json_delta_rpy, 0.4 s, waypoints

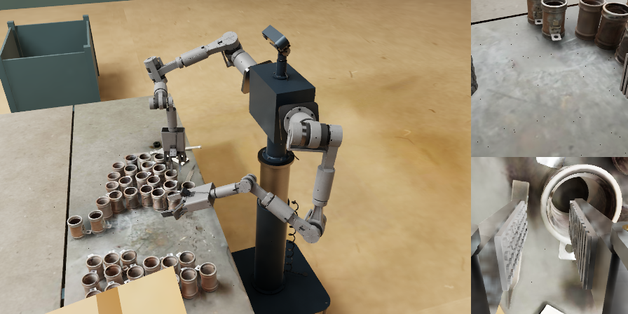R 425 -116 110, 1 -1 -100, 94 -33 1, 26. L 530 187 165, 81 -43 -40, -46 -89 2, 81. Base. Camera 707 1475 1260, -27 -78 -56, -94 33 0

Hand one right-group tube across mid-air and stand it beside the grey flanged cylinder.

{"right": {"position": {"x": -0.4, "y": 1.0, "z": -34.0}, "rotation": {"roll": -0.1, "pitch": 0.5, "yaw": -0.4}, "grip": 0.34}}
